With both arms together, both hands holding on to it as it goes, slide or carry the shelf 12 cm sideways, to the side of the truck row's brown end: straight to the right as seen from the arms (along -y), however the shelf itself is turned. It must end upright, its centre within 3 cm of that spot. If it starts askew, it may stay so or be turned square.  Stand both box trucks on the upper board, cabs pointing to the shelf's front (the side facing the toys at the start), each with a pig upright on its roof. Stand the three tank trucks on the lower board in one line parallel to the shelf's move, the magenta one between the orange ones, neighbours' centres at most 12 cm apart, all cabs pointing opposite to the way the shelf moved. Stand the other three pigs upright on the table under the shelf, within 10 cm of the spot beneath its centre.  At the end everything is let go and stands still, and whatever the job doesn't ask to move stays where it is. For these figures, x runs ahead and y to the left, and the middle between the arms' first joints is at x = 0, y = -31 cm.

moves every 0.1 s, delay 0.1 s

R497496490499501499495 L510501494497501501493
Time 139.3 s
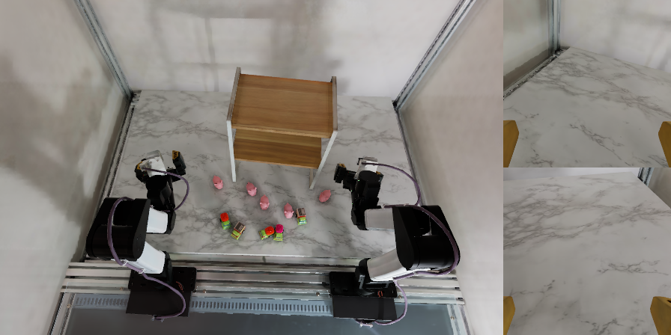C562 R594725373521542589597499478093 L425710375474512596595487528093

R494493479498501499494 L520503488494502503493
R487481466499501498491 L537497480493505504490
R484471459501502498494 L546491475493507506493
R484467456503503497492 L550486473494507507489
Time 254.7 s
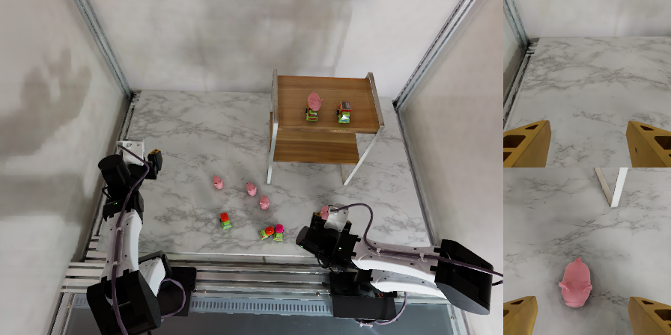C562 R566729329522557579597497475062 L422692369505536593600500495049

R497500500503500503500
R497499500503500502500
R497500500503500502500
R497500500503500502500
R497500500502500502500
R497500501502500502500
R497500500502500502500
R497500500502500502500
R495502505503500503500
R493504509503500504500
R493508513503501504500
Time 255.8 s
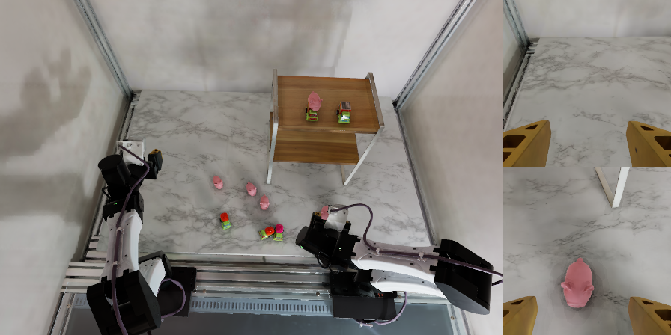C562 R565729330521556580597498475062 L422692369505536593600500495049

R494510515503502504500
R494514516503502504500
R493515517503502505500
R493516515502501505500
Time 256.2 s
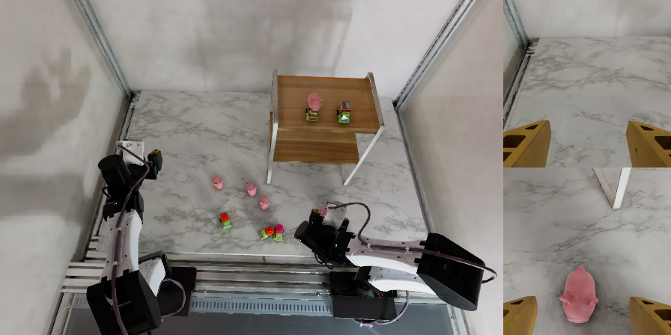C562 R566733334525555580596497472062 L422692369505536593600500495049

R492514513502500506500
R492513510502499506500
R492513507502499505500
R493513505501499505500
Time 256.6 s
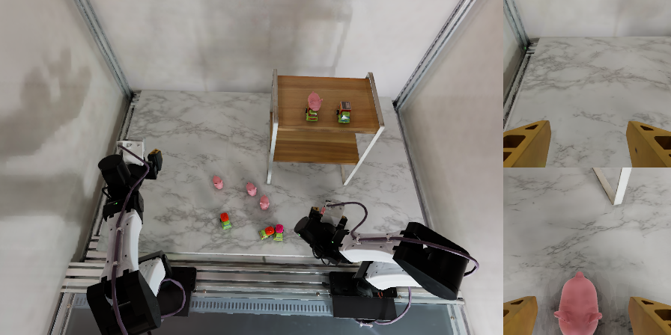C562 R567737337527555579595497469062 L422692369505536593600500495049

R494511504501499505500
R495509503501499505500
R495509502501499504500
R495508501500499504500
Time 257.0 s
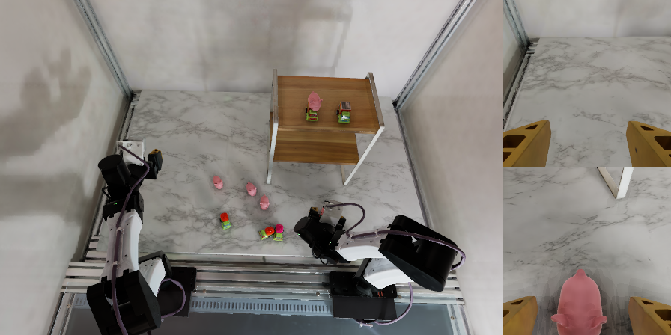C562 R567740338527555579595497469062 L422692369505536593600500495049

R497508501500499503500
R497505501500499503500
R497505500500499503500
R496504500500499503500
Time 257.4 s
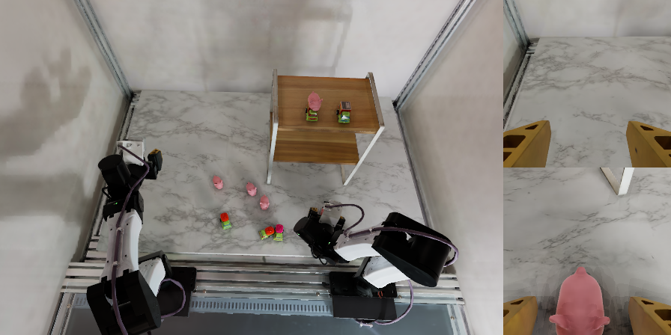C562 R567742338527554579595497469062 L422692369505536593600500495049

R496504500500499503500
R497504499500499503500
R497503499500499503500
R497503499500499503500
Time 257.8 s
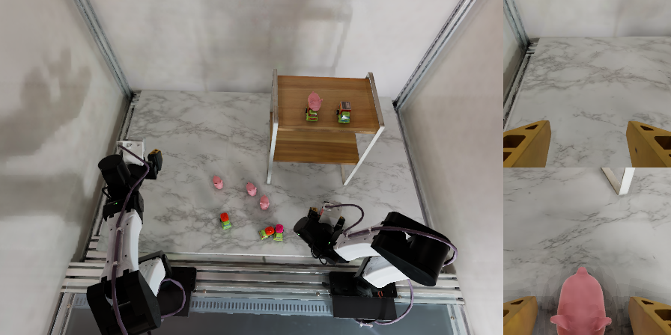C562 R567742338527554579595497469062 L422692369505536593600500495049

R497503500500499503500
R497503500500499503500
R497503499500499503500
R497503499500499503500
R497503499500499503500
R497503499500499503500
R497503499500499503500
R497503499500499503500
R497503500
R497502500
R497501500
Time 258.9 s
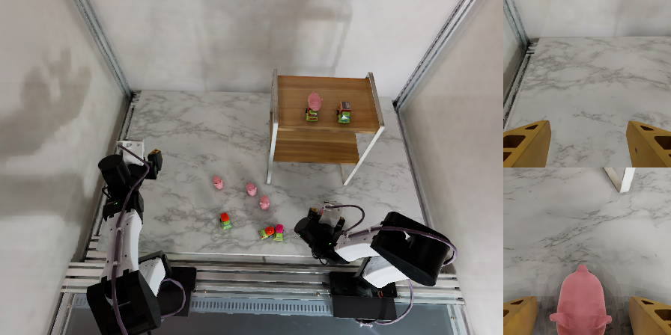C562 R567742338526555580595499470062 L422692369505536593600500495049

R498501500
hold
hold
R499501500499499500460
R499501500499499500460
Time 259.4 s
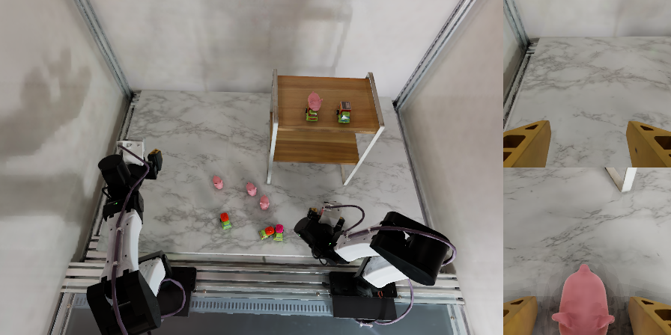C562 R566742338525555580595500470052 L422692369505536593600500495049

R499500500500500500477
hold
hold
hold
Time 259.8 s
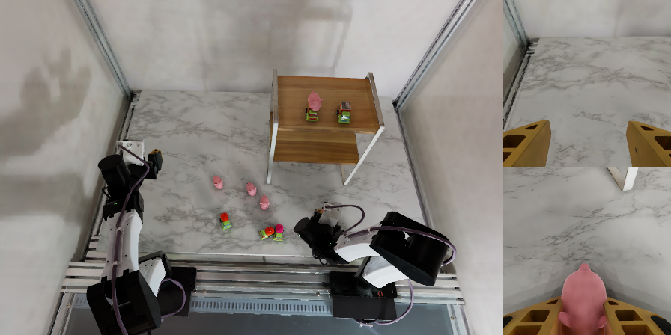C562 R566743338525555580595500470021 L422692369505536593600500495049

hold
R499483500499500499500
R499466501498500498500
R490440507500497501500
R483425511502494503500
R484449526504484498500
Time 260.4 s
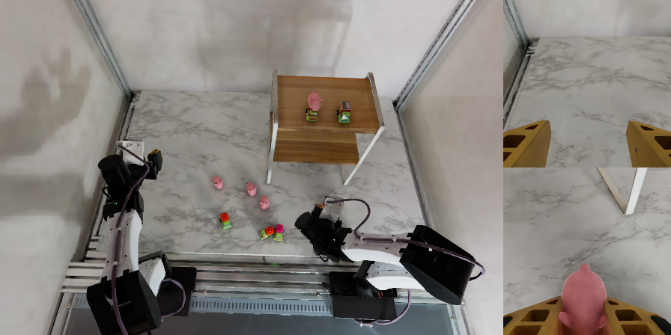C562 R564734339523554581595504471021 L422692369505536593600500495049

R487478541506477491500
R496503539511472490500
R492503533518468495500
R490501533519474502500
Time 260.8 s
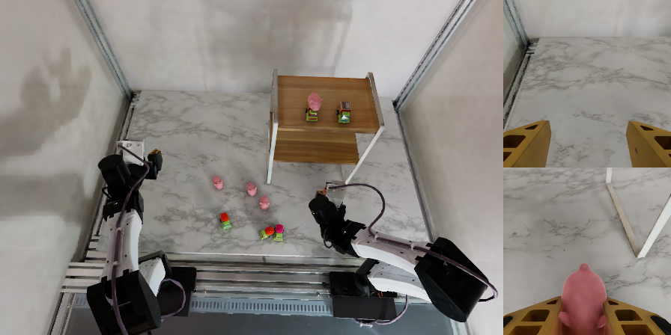C562 R565727349514551585599500484021 L422692369505536593600500495049

R485493542520483507500
R479485550519489509500
R477479551519492510500
R478472546518494510500
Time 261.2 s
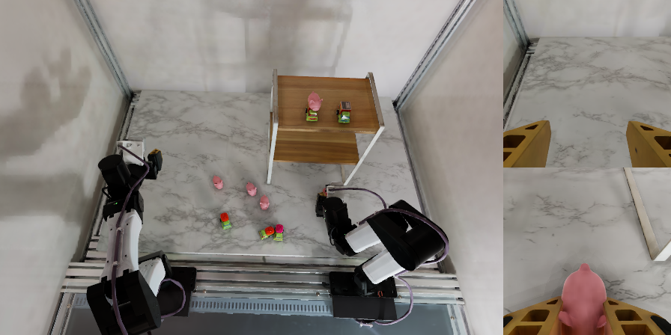C562 R568739356505550586600496496021 L422692369505536593600500495049

R482476538515495508500
R493488515507496503500
R500500499501497500500
R500498497
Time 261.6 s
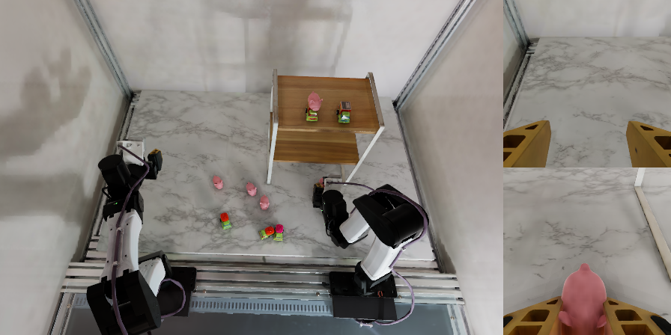C562 R566738363502544590600500498021 L422692369505536593600500495049

R499498497
R497494501503498501500
R496493503503498502500
R496493503503498502500
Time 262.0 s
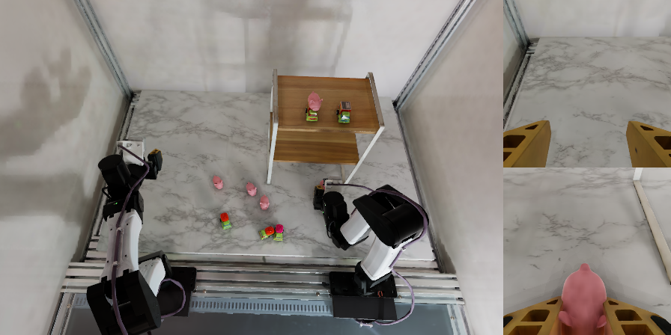C562 R567739362502546589600498498021 L422692369505536593600500495049

R497493503503498502500
R497493503503498502500
R496493503503498502500
R496493503503498502500
R496493503503498502500
R497493503503498502500
R497493503503498502500
R497493503503498502500
R497493503503498502500
R497493503503498502500
R493485517507498503500
R488478532511497505500
R488480541511497505500
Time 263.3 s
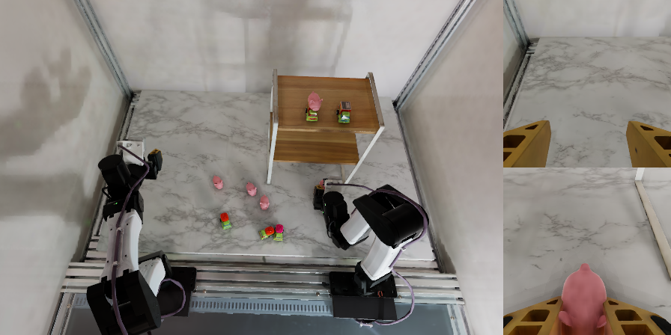C562 R566739363501545589600499499021 L422692369505536593600500495049

R489484544510497504500
R493490539507497503500
R495495535505498502500
R495494529505498502500
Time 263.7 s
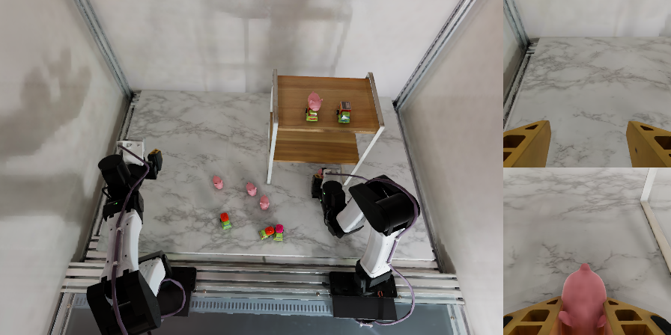C562 R566738374501541591600501498021 L422692369505536593600500495049

R494493523505498502500
R495493517504497502500
R496492514504498502500
R499501503500498500500
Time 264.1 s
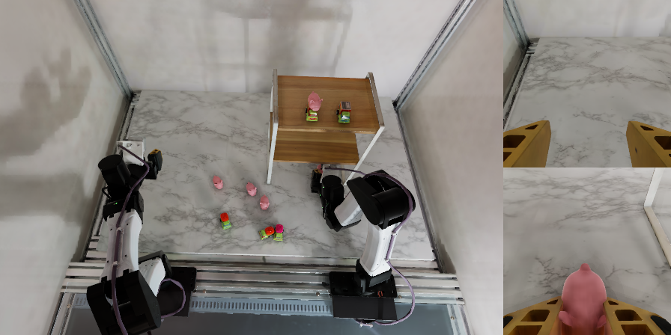C562 R566739379502540591600501498021 L422692369505536593600500495049

R502511493496498499500
R501510492496498499500
R501509493497498499500
R500505497
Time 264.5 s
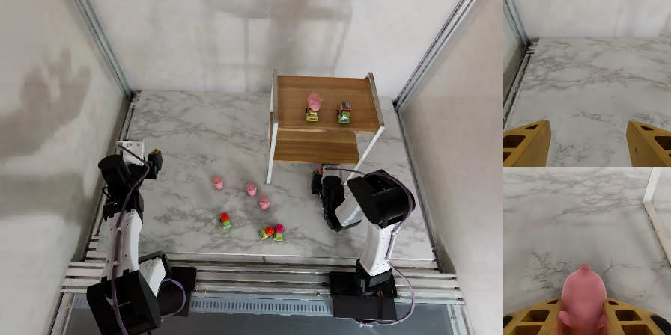C562 R567740378502542591600500498021 L422692369505536593600500495049

R499503499
R499502500
R499502500
R499502500
hold
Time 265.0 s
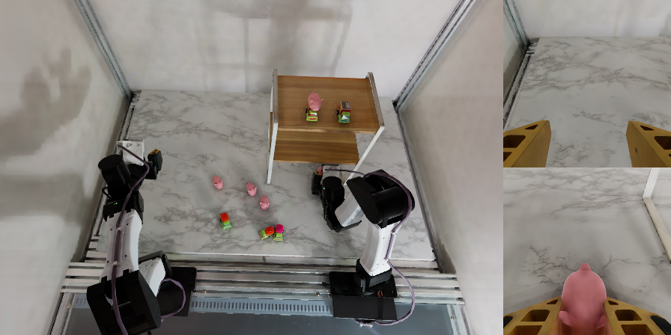C562 R567741377502543590600500498021 L422692369505536593600500495049

hold
R499500500500498500533
R499500500500498500533
R499500500500498500518
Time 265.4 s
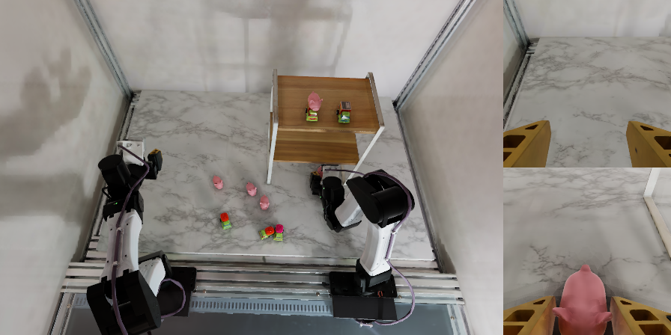C562 R567741377501543590600500499045 L422692369505536593600500495049

hold
hold
hold
hold
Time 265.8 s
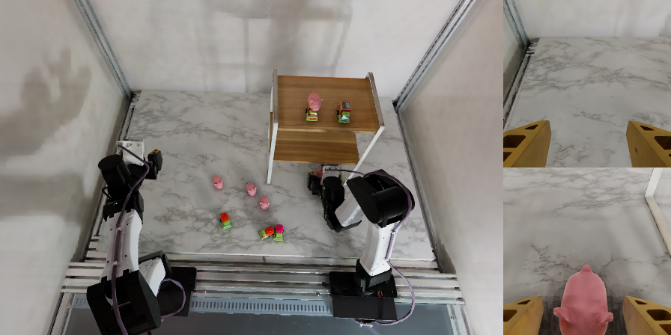C562 R567742377501543590600500499054 L422692369505536593600500495049

hold
hold
hold
hold
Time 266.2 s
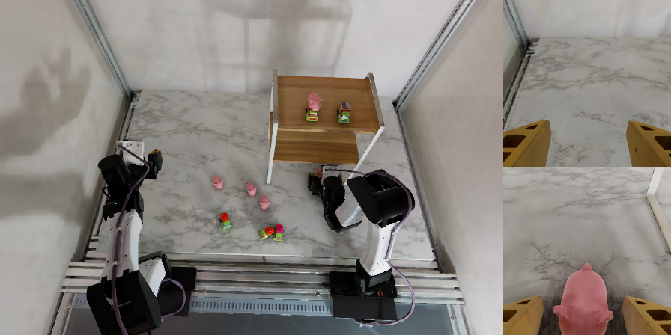C562 R567742377500544590600500500054 L422692369505536593600500495049

R501490489503502501500
R502481478505503502500
R502479458502501501500
R501477446498500499500
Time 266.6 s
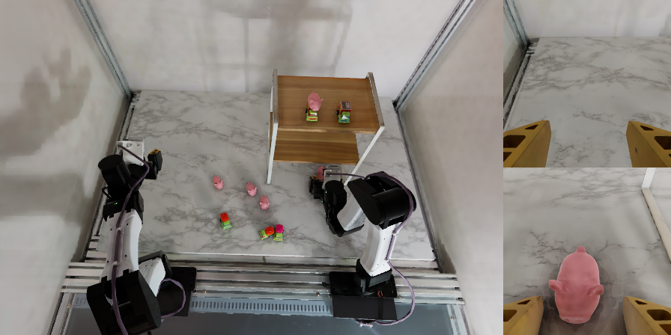C562 R568742371500545589600499500054 L422692369505536593600500495049

R488470451498492499500
R479471458497484499500
R470476468497475499500
R461484470495467497500
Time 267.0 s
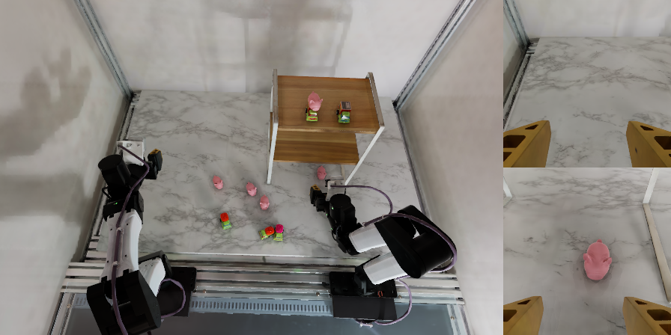C562 R564730359492541591600500508054 L422692369505536593600500495049

R454485473496461496509
R450479476498459496509
R452478474500458497509
R456478471501457498500
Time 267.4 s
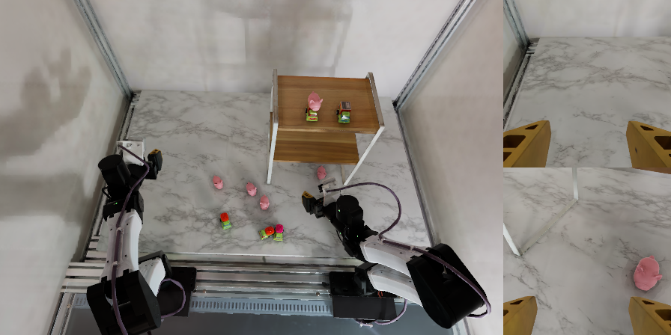C562 R551722351460541582590499544064 L422692369505536593600500495049

R463487465501458498507
R467493459501457498505
R471502454500457497507
R475508450499457498500
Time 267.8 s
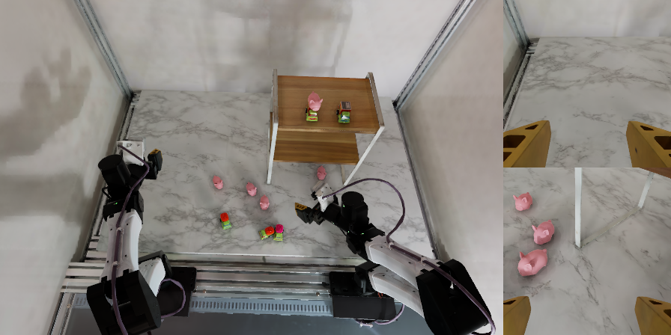C562 R542721342433543561567497574072 L422692369505536593600500495049

R477507451500458499507
R478506452500459500500
R480503457500463501500
R481498462500468502500
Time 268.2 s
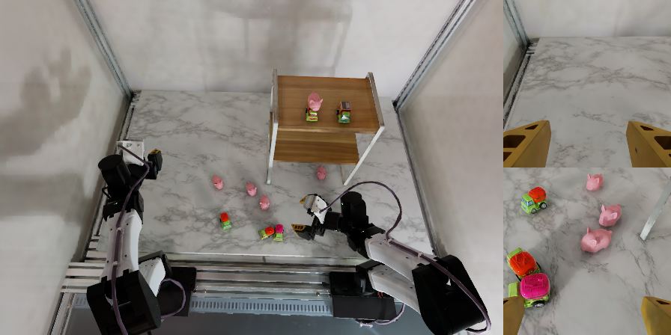C562 R537726329417546532534497594080 L422692369505536593600500495049

R485495471499476503500
R489495477498482503500
R495501481497489501500
R499506484496494499500
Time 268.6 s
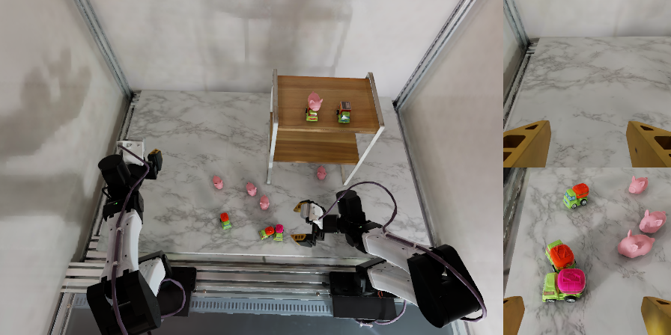C562 R534727323413546515516497599080 L422692369505536593600500495049

R500505487496496499500
R499504488495496499500
R499504488495497499500
R499503489495497499500
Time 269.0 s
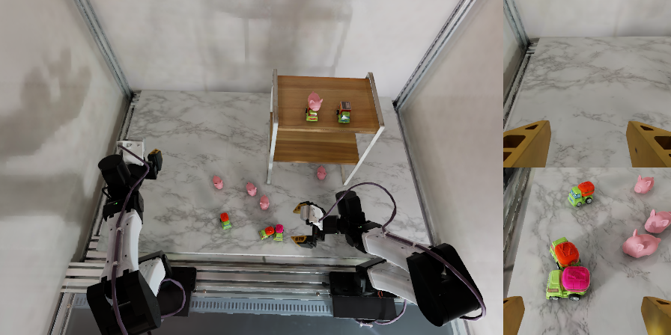C562 R534728322413546514514496599080 L422692369505536593600500495049

R499502489495497500500
R499502489495497500500
R499502489495497500500
R499502489495497500500
R499502489495497500500
R499502489495497500500
R499502489495497500500
R498501490496497500500
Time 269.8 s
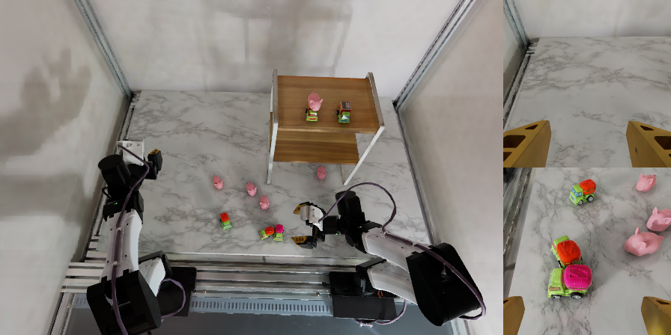C562 R534728321413547513513497599080 L422692369505536593600500495049

R498500492497498500500
R498499495
R499498498
R499498499
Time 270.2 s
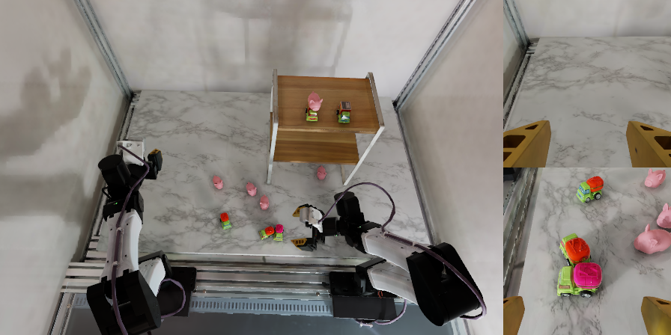C562 R534729319413548510512500599080 L422692369505536593600500495049

R499498499
R499497499
R499497499
R499497499
R499497499
R499497499
R499497500
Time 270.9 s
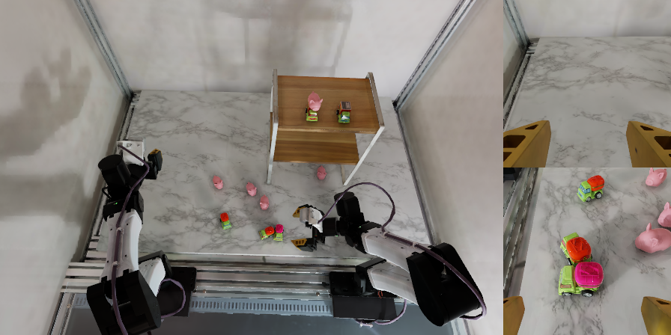C562 R534729319413548510512500599080 L422692369505536593600500495049

R499498500
hold
hold
R496500502500501501500
R493500505501502501500
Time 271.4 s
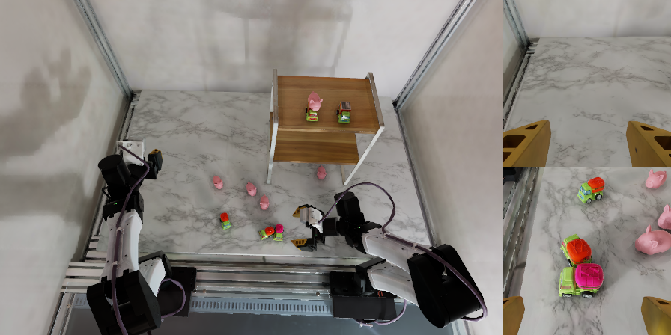C562 R534729319413548510511500599080 L422692369505536593600500495049

R490502506502503501500
R490504509502505501500
R488506511503506500500
R487506514504507501500
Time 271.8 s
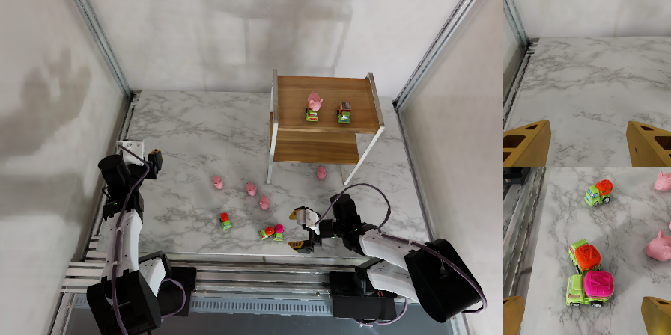C562 R531730317412547507509502600080 L422692369505536593600500495049

R486505515505507501500
R486505516505508501500
R486504516506508501500
R487505515506507502500
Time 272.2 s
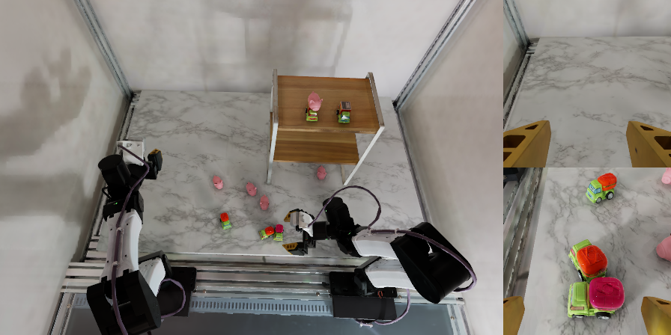C562 R527734316412547508510503599080 L422692369505536593600500495049

R489506515506507502500
R491506515505506502500
R492504514506506502500
R493503514506505502500
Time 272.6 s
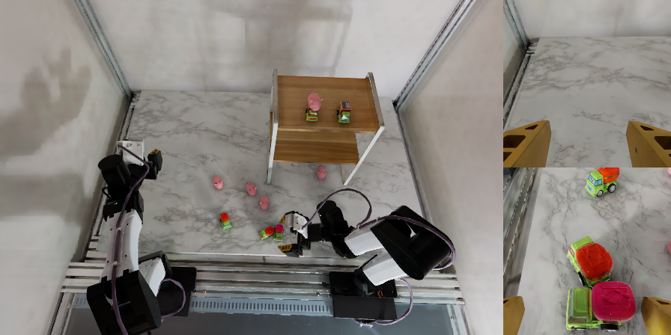C562 R524738316413548508511504599080 L422692369505536593600500495049

R494503513506505502500
R496504512505505502500
R497504512505505501500
R497503511504504501500
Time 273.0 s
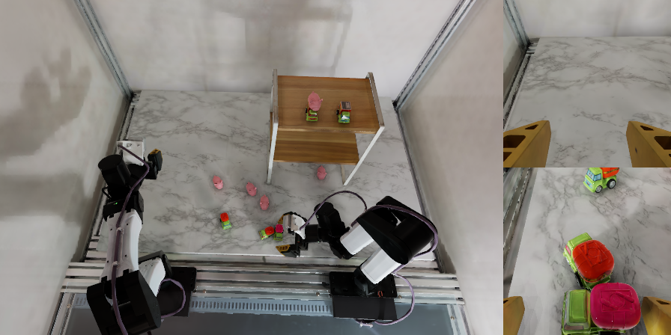C562 R523741317413548509512503599080 L422692369505536593600500495049

R497501511504504501500
R498502511504504501500
R498502510504504501500
R499502510503504500500
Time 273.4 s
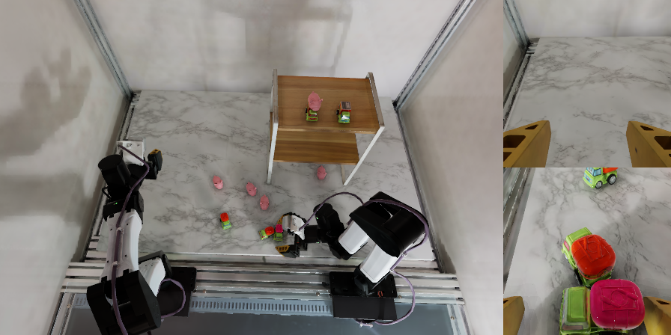C562 R523742317413548509512503599080 L422692369505536593600500495049

R499501509503504500500
R500501509503504500500
R500501509503504500500
R500501509502504500500
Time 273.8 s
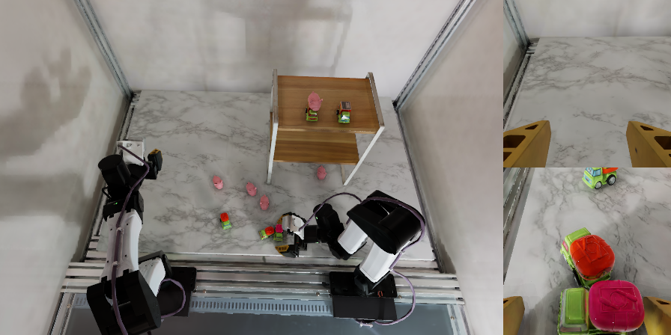C562 R522742317412547509512502599080 L422692369505536593600500495049

R500501508502504499500
R500501508502504499500
R500501508502504499500
R500501509502504499500
R500501509502504499500
R500501508502504500500
R500501508502504500500
R500501508502504500500
R500501507502503499500
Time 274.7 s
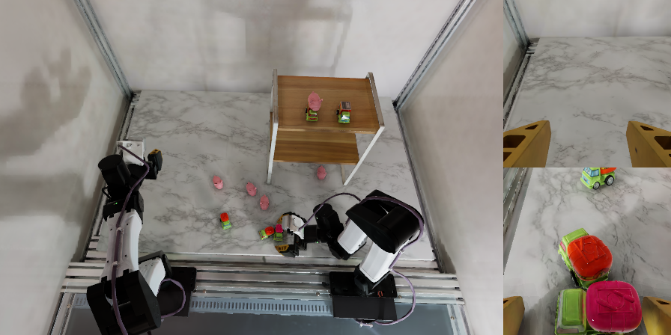C562 R522742318412547510513502599080 L422692369505536593600500495049

R500501507502503499500
R500501506502503499500
R500501506502503499500
R500501506502503499500
R500501506501503500500
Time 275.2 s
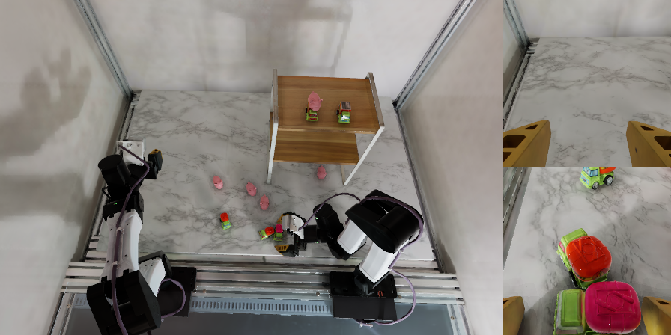C562 R522742318413547511513502599080 L422692369505536593600500495049

R501501506501503500500
R501501506501503500500
R501501506501503500500
R500501506501503500500
R500501506501503500460
R501501506501503499460
R501501505501502499476
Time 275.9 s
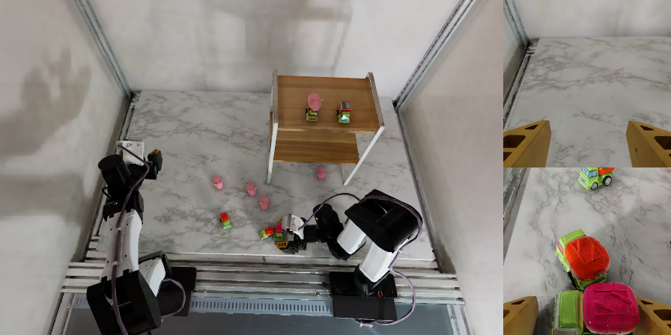C562 R522742318412547511514501599054 L422692369505536593600500495049

R501501505501502499491
R501501505501502499491
R501501505501502499491
R501489505499502498490
R500477505497502496490
